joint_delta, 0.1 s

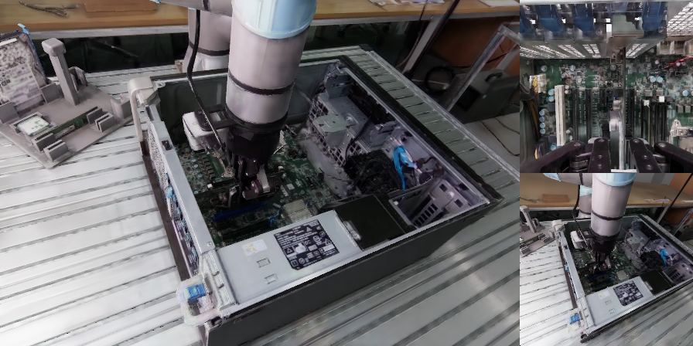R joints 59 -86 122 -127 -89 -119, 452 -108 89, 0 0 -100, -100 0 0, 16. Camera 720 -272 494, -55 38 -75, 42 89 15

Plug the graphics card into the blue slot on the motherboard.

R503507498499496503485
